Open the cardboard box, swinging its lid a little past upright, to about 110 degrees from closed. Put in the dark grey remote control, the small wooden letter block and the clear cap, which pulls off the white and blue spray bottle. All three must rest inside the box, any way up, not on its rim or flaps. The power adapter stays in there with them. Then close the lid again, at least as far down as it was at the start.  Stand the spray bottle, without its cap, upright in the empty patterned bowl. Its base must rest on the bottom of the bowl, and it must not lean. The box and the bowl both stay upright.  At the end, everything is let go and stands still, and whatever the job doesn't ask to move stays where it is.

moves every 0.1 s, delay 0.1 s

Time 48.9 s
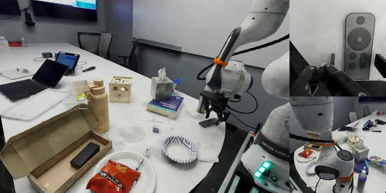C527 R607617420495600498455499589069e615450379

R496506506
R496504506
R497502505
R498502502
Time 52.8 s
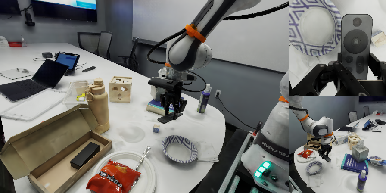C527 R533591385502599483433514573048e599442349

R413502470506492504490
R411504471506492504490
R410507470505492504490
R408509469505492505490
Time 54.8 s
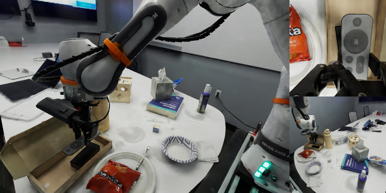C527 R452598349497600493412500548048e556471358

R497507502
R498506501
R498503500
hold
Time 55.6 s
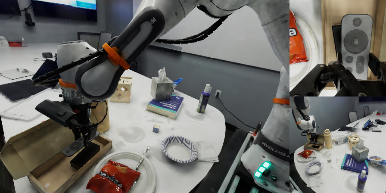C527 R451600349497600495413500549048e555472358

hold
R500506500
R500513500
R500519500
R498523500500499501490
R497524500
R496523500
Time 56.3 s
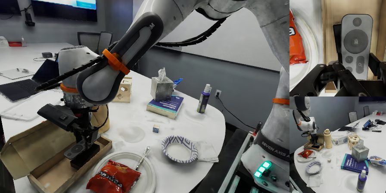C527 R452606350498600495413500549048e553474358

R495520500
R495517500
R495511499
R495506499
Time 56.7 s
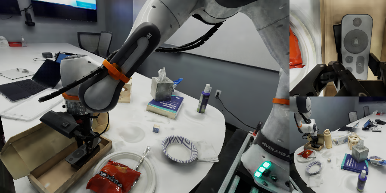C527 R452610350498600495413501549048e552477358

R495503499
R496501500
R496501500
R498502500
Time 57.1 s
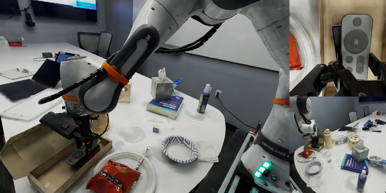C527 R452610349497600495413500549048e551477358

R499502500
hold
hold
hold
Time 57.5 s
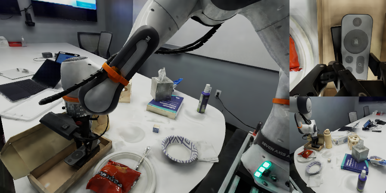C527 R451611349496600495413499549048e551478358

hold
hold
R500499500500500500514
R500499500500500500512
R500500500500500500512
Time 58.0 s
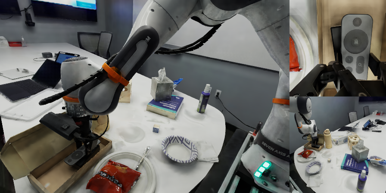C527 R451611349496600495413499549053e551478358

R500500500500500500506
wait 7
R501491501
R502481501
R506466502
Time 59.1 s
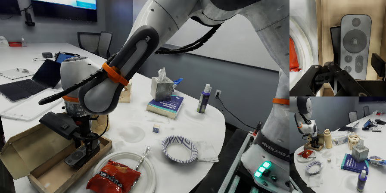C527 R450610350495600495413498549059e552476358

R512452502500499500500
R531454501500495501500
R551460499500492501500
R577472502500485502500
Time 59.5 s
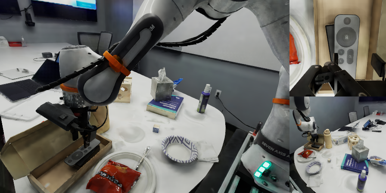C527 R454599351493600497411495545059e559468357

R593481506501479504500
R600488514501472504500
R602491519502468503500
R592492524502465502500
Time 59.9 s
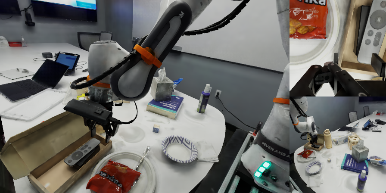C527 R474598355490599496403491523059e569458358

R582493526503464502500
R570495526503463502492
R562496526503463501492
R555498526503463500494
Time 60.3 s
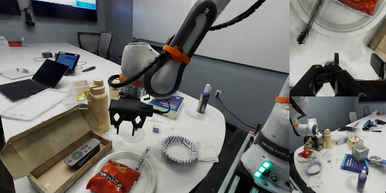C527 R495599364490599495401490487051e580452360

R550499527503463500500
R545500528503463500500
R542501528503463500500
R539501529504463499500
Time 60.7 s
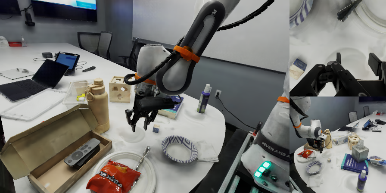C527 R508601374493600494413491452051e586450363

R537502530504462499500
R536502531504462499500
R535503532504462499500
R533503530504465498500
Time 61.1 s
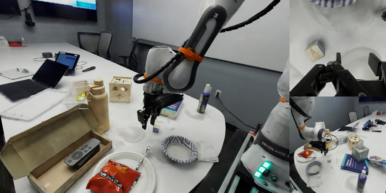C527 R518603384496600496436494423051e590449366

R530504528504467498500
R525504523503472499500
R522504520503476499500
R517503515502482499500
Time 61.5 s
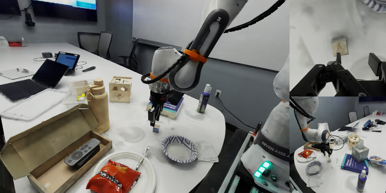C527 R526604394499600499462499408051e592450369

R512503511501486500500
R508502506500490500500
R505501503500493500500
R504501501500496501500
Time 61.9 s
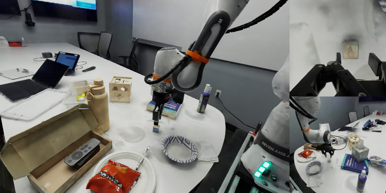C527 R528605395500600499469499405051e593450370

R503500501500497501500
R503500501500497501500
R503500501500497501500
R503500501
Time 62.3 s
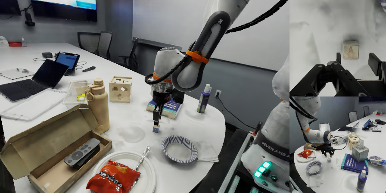C527 R528605396499600499470499404051e593450370

hold
hold
R499499498
R499499498
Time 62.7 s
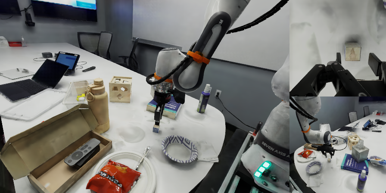C527 R529605396499600499472499404051e593450370

R499499499
hold
hold
hold
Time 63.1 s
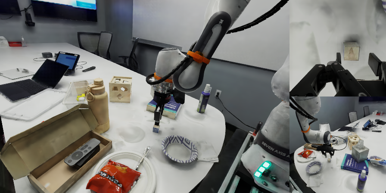C527 R529605396499600499472499404051e593450370

R499505501
R497511501500499499500
R496518501500499499500
R495524502500499500500
R493527502
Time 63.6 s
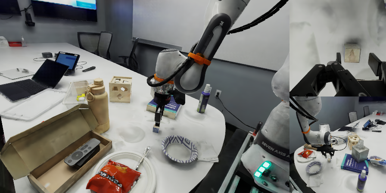C527 R529608396499600500475500403051e592451372

R493527502
R493524503
R494521503
R494515504
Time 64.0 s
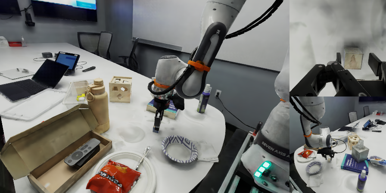C527 R529614395498600499476499403051e589455376

R495510504
R495507504
R495505504
R496504504
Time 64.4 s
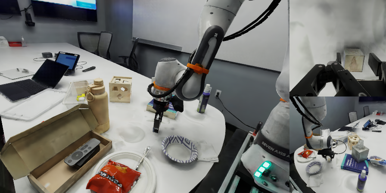C527 R528615395498600499476499403051e587456377

R496504504
R497504503
R498503502
R499502501
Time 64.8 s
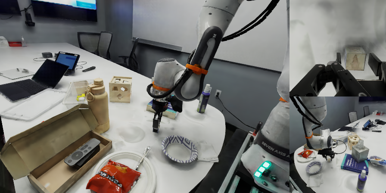C527 R527616396499600500474499403051e587456377

hold
hold
hold
hold
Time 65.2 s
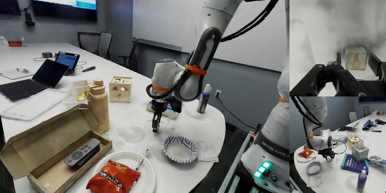C527 R527616396499600499474499403051e586457378

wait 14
R501499500500500499460
R501499500500500499460
R501499500500500500460
R500499500500500500461
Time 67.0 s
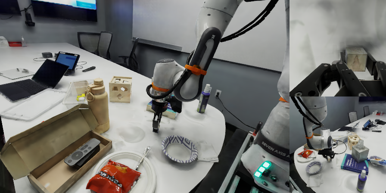C527 R528616396499600499474499403031e586457378

R499499500500500500469
R500499500500500500469
R500499500500500500469
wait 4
R500491500
R499482499
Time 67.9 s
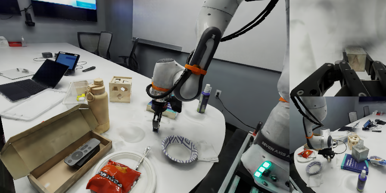C527 R527615396499600500474499403031e587456376

R491471492
R484464485500501501490
R471460470500502501490
R460459459501503501490
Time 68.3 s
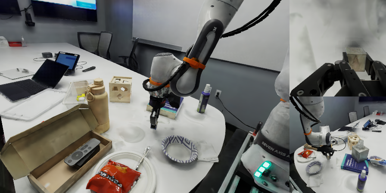C527 R520606391499600499472499404031e589452371

R450460450501504501490
R443461446501505502490
R436465444501507502490
R432469444501507502490
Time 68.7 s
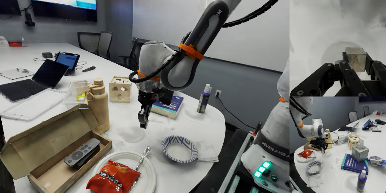C527 R504594374497600502469501405031e587449361

R430476444500508502490
R427483443499508502490
R425493442498508502490
R423503442498508502490
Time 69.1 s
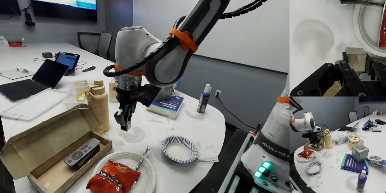C527 R487586357495600504464502407031e582450356

R422514445498508502490
R421523446498508501490
R421531447498507501490
R420537448499507500490
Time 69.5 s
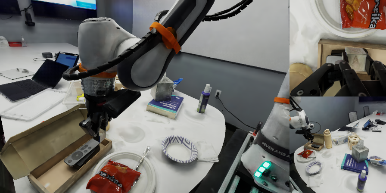C527 R465586336492600503457500410031e568459353

R427544454499507500490
R434550460500506500490
R450556474500505500490
R463560486501504500490
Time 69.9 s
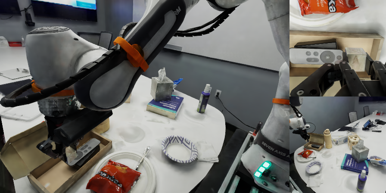C527 R449595322491600503453498412031e555471350

R476557496
R484551502
R488544503
R490538503
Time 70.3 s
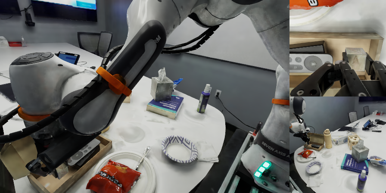C527 R447605322493600504452500412031e549478349

R490534501
R491533500
R492528500
R492524500
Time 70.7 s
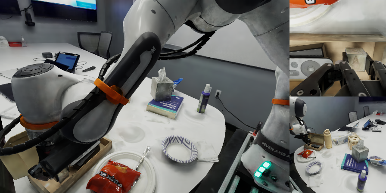C527 R446610322493600504451500413031e547482349

R493520500
R493518501
R493517501
R494518501
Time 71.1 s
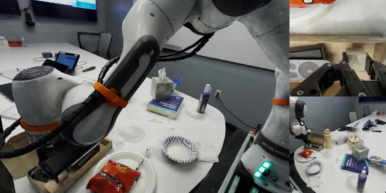C527 R445610322493600504451500413031e546483348

R495516500
R497512499
R497506499
hold
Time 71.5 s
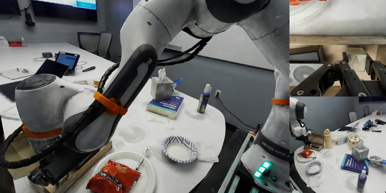C527 R445615322492600504451500413031e545485348

R499497501
R500497501
R502498501
R503498501
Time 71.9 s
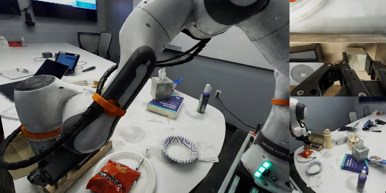C527 R444615322491600504451499413031e544486348

R503498501
R503498501
R503498501
R503498501
R503499501
R503498501
R503499501
R503499501
R503499501
R503499501
R503499501
R502499500
hold
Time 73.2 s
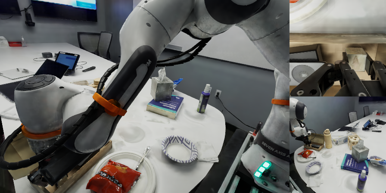C527 R444615322491600504451500413031e544486348

hold
hold
hold
R500500500500500499514
R500500500500500499511
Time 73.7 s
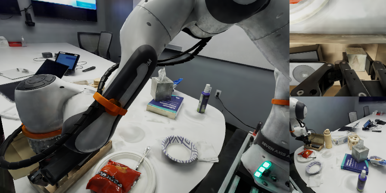C527 R444615322491600504451500413031e545485348

R500500500500500499511
R499500499499500500505
R499500499
hold
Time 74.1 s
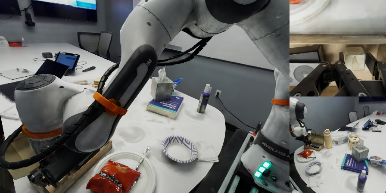C527 R445615323492600505451500413042e545485348

hold
R499500498
R499500498
R499500498
R499500498
R500491498
R500482498
R505467501
R511455504500500499500
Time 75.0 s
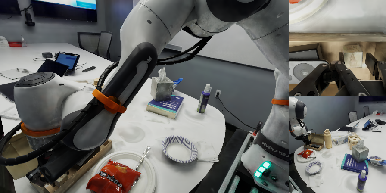C527 R443611322491600503451498413042e546483348

R529455516500503496500
R544458527499506495500
R561465541499510493500
R573470550498512492500
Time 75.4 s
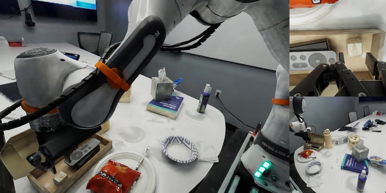C527 R450599327494600501446498416042e553473351

R581471555498513491505
R583470556497513491505
R584469554497514491507
R583468553498514491500
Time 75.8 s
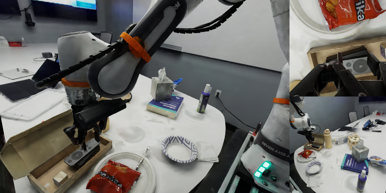C527 R473590347505600496432500426048e568459355

R582468552498514492500
R580467550498514492500
R578468550498514493508
R577468551498514493508
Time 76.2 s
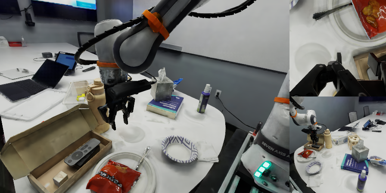C527 R495582364513599491422504438055e583449354

R576470552499514494506
R575472553499514495500
R574475553499514497500
R574476553500514498500
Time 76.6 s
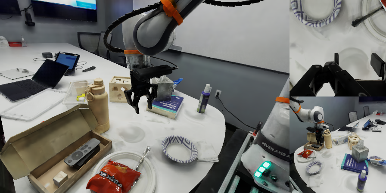C527 R517575381517598486413508451058e595443350

R573479553500514498500
R573480552501514499500
R572482552501514500500
R571484552501514501500
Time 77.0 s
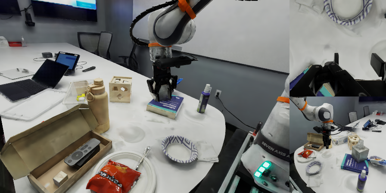C527 R536571397517597483408510463058e603441347

R571487552502515502500
R571489553502515503500
R571491554503514503500
R570492556504514503500
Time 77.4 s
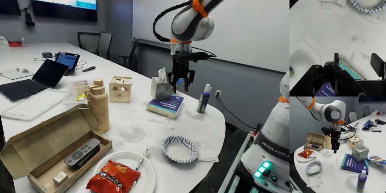C527 R558568413511597481402507479058e610440345

R570493558505514503500
R570494560506514502500
R569495563506513502500
R568495565506513502500
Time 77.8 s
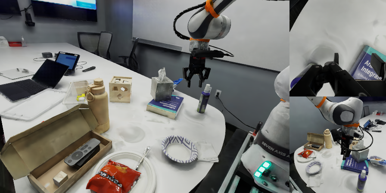C527 R579566428503598481400503496058e614439346

R563496563506511501500
R558499561505510500500
R547501554504508499500
R539503549503507499500
